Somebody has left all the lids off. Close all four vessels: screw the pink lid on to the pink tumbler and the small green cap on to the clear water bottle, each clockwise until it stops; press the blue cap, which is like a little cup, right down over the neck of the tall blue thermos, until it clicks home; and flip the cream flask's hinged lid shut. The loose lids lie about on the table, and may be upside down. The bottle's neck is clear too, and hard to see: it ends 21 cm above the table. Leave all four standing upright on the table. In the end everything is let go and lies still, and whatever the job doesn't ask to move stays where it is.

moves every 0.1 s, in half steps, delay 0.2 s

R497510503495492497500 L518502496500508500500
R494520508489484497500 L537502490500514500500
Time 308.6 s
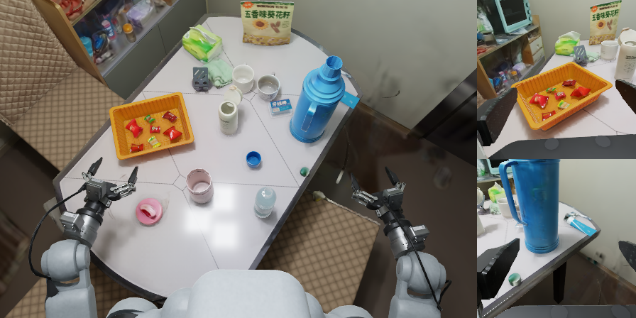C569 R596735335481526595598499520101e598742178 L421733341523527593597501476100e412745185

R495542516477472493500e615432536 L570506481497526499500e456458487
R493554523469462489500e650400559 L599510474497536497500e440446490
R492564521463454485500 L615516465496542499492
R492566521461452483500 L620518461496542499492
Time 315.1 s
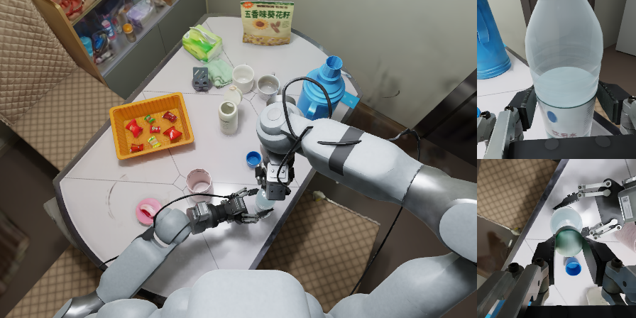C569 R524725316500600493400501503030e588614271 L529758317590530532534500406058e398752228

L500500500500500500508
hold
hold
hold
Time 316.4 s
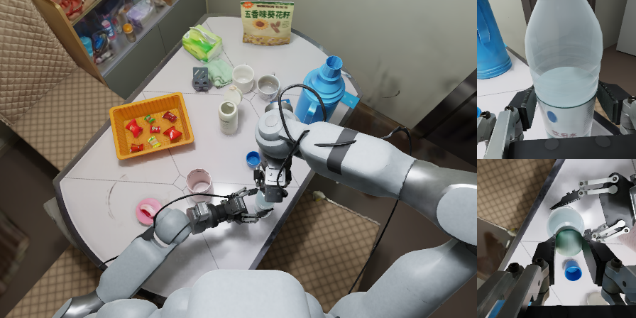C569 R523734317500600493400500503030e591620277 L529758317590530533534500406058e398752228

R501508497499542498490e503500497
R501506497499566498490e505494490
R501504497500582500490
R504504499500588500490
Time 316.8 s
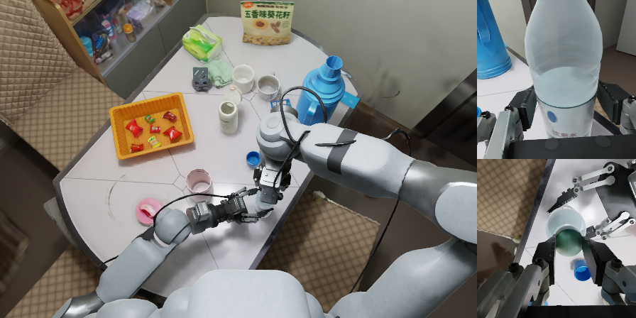C569 R523736317499600494406501533030e591620277 L529758317590530533534500406058e398751228

R505504496500588500490
R505506496500588500490
R505506496500588500490
R505506496499586498490
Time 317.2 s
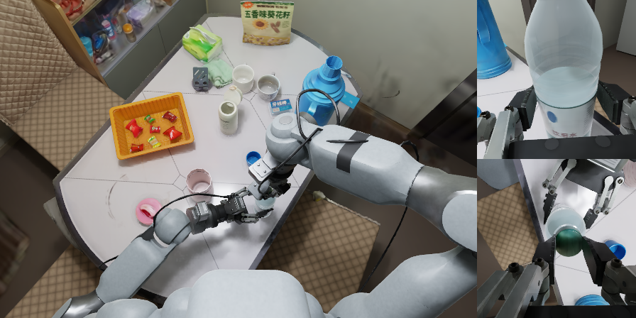C569 R524736317494600496446500584030e593618273 L529758317590530533534500406058e398751228

R507508496499580498490
R507508496499558498490
R508506498499538498490e476474478
R505506496499518498517e457462476
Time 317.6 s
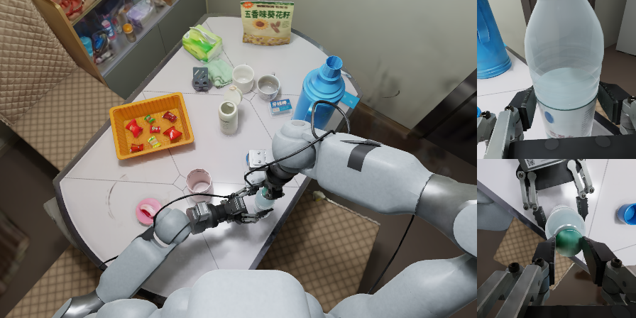C569 R524736317492600499499500600030e593616270 L529758317590530532534500406058e398751228

R510508499501504497517
R508504498499488498514
R501496497500474500500e462476485
R500494500500448500500e461476490
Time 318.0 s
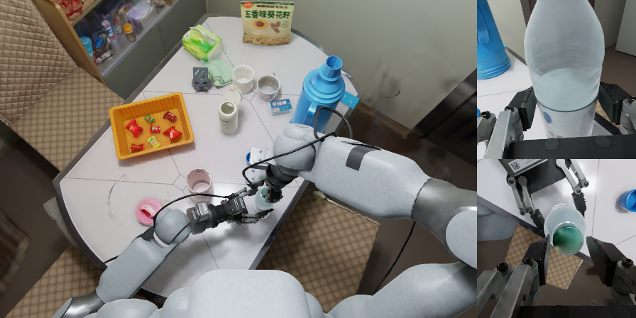C569 R525737316493600499503501600045e589612267 L529758317590530532534500406058e398751228

R508492504501428497500
R503494503500420500500
R498498501500416500500
R496500499500414500500e517526532
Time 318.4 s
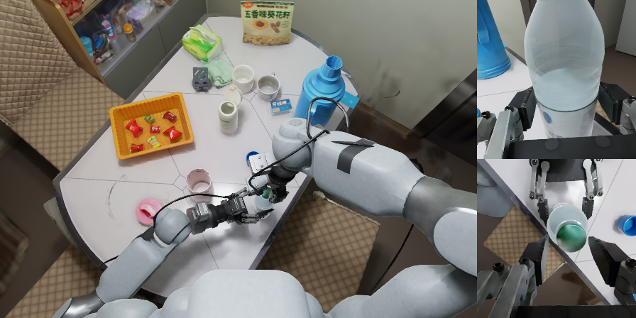C569 R525736317494600496457501590046e586611268 L529758317590530532534500406058e398751228

R496500499500412500500e521532537
R493500498499416503500
R494500500498420501500
R496500499498442501500
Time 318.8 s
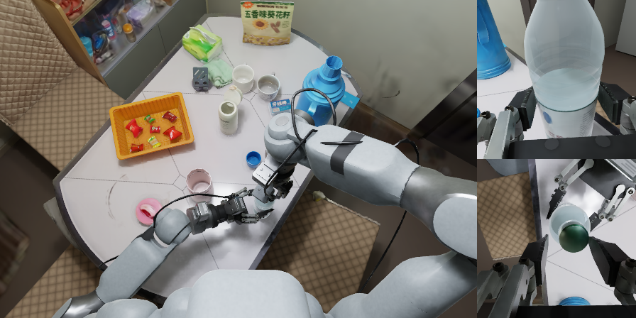C569 R524735317498600494411501546046e588615273 L529758317590530532534500406058e398751228

R496500499500462500500
R497500499500482500500
Re510508505
Re509508503
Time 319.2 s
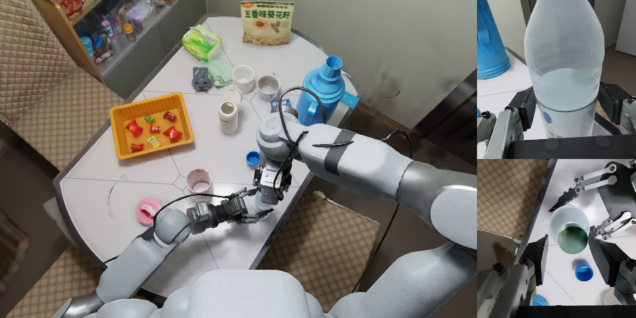C569 R523735317500600494402501518046e588618276 L529758317590530532534500406058e398751228

hold
hold
hold
hold
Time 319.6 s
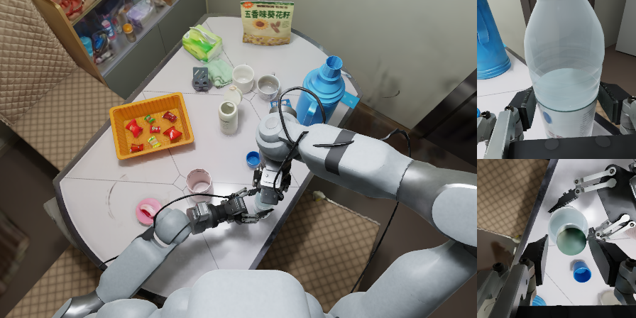C569 R523735316500600493402501517046e589619277 L529758317590530532534500406058e398751228

R499500498500500500492
R497500499500500500492
R495500497500500500491
R495500497
R497500497500500500484
R497500497500500500484
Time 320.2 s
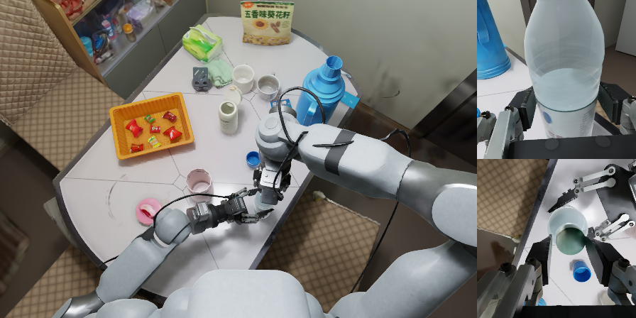C569 R523735316500600493402501517036e589619277 L529758317590530532534500406058e398751228

R497500497500512500484 Le490492509
R499500496500526500484 Le489492510
R501500497500552500492
R502502499500572500492e508494485
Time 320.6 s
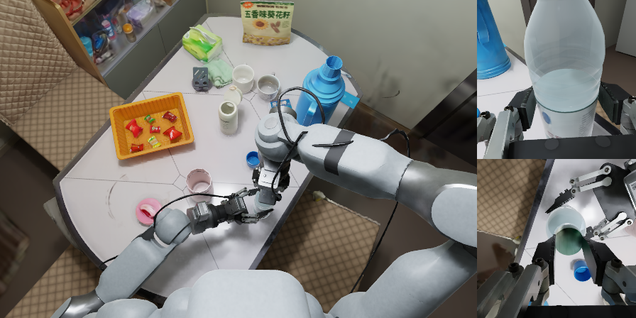C569 R522735316499600494404501526030e589618276 L529758317590530532534500406058e397751229

R504502501500582500492e511494484
R504500499500586500490
R506502498499586498490
R506502498499588498490
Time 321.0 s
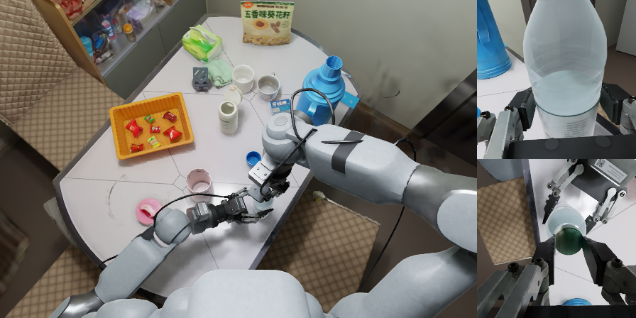C569 R522735317495600495434500575030e590617273 L529758317590530533534500406058e397751229

R506502500500584500490
R506502500500578500490 Le490492509
R506502500499558498490e486480477 Le490492509
R506502498501538497490e470470474
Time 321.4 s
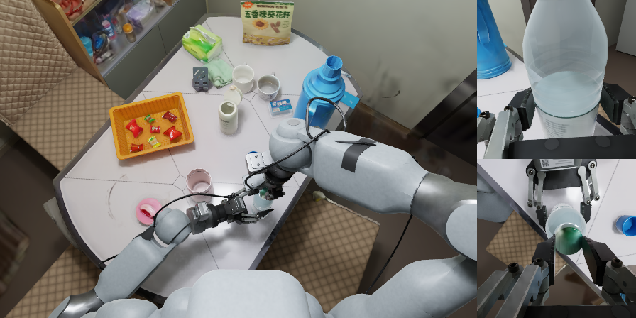C569 R523735316492600498490501600030e591614269 L529758317590530533534500406058e396750230

R508502499501518497490
R509502501
R506502500e460474479 L501500502500500500524
R506502500e448466475 L501500502500500500524
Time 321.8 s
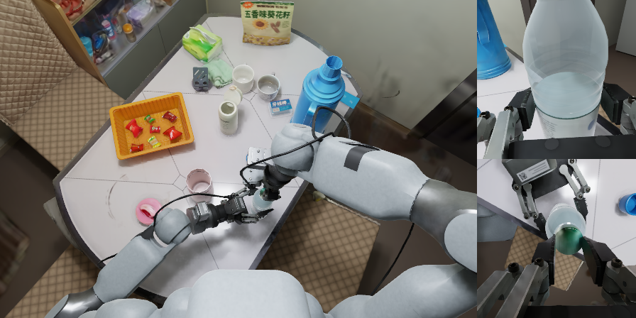C569 R523735316492600500506501600030e588611266 L529758317590530532534500406058e396750230

R509500501501502497517 L498500501500500500518
R506500500499502498517 L498500501500500500505
R499502498500500500514e466482486
Re463480485 Le494494506
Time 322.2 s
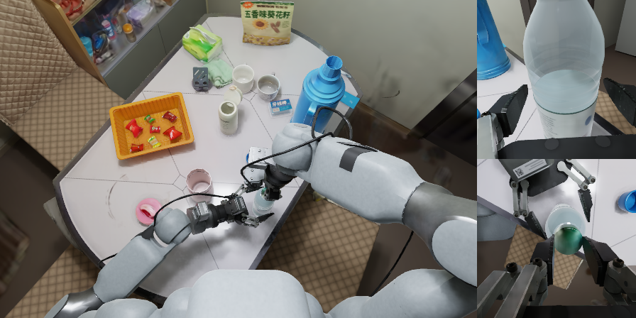C569 R524735316493600500507501600042e583608264 L529758316590530532534500406081e395749231

R505498503 Le494494506
hold
hold
hold
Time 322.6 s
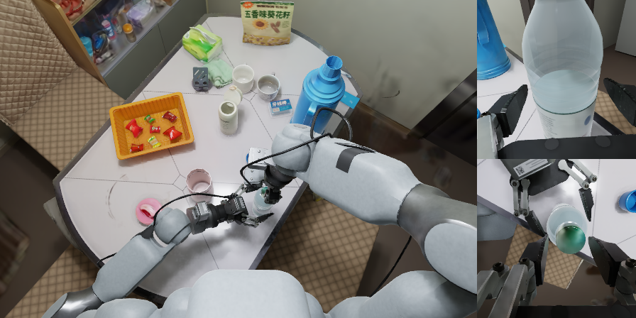C569 R524736316493600500507500600046e580607262 L529758317590530532534500406081e395749231

hold
hold
hold
hold
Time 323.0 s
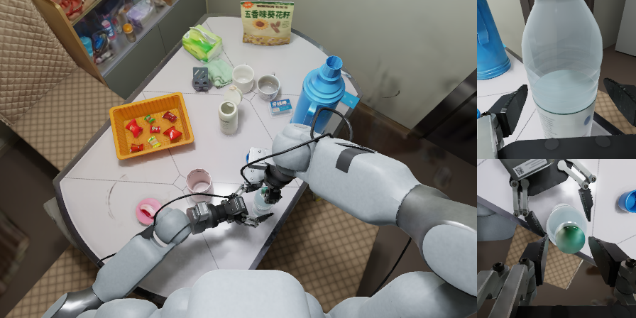C569 R524735316493600500507500600046e580606262 L529758317590530532534500406081e394748231

hold
R498488501500494500500 L488496495
R498476501500486500500 L476492491
R477468512508482510500 L448482483501500502500
R453466517514480518500e517498482 L427474477501500504500
R419486522521486531500e533510498 L403468487509502516500
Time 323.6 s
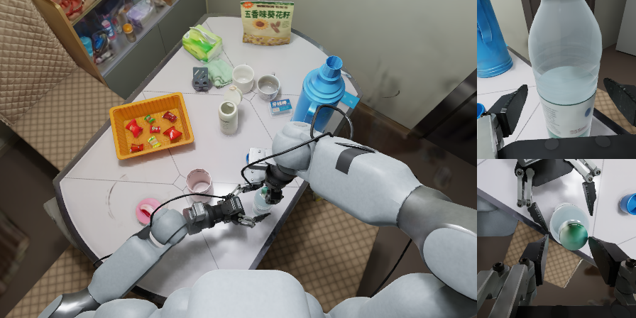C569 R522732316491600500499500600046e581606261 L524757315590530532534499406081e389743229

R395504526526492540500 L393466493514504523500
R384518519526496546500 L382466511517504532518
R381520516527500550500 L377474521515506539518
R389522509526504553540e555566571 L375480535512508542514
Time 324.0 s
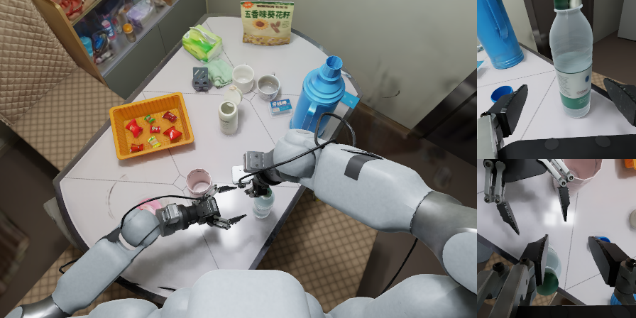C569 R502731324464592518495479598046e588610264 L503751315585541533532511406086e376723225

R399522506524508555540e549582585 L373488542509508546500e466392517
R417526498518516555540 L368504547502508550500e474394531
R436530491514522554526 L370512547495508550500
R465544484507530553514 L369526536491508556500
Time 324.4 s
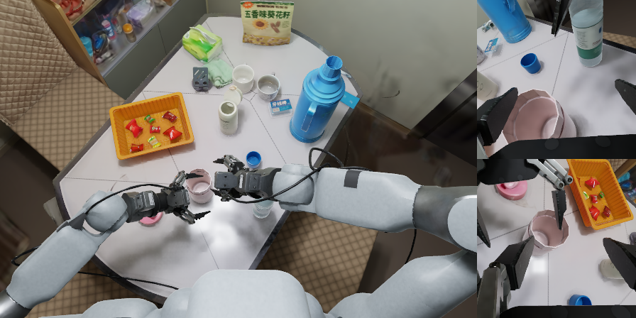C569 R482733329435565539515460590087e595625278 L478750321570564530519523405100e367702229

R489562478499536549506 L369538524486506559500e508546550
R508586468487540544500 L391540502482506554500
R517600463478540543500e491702589 L401548486480506555500
R524614465473538540500e500716559 L414558461478506554500
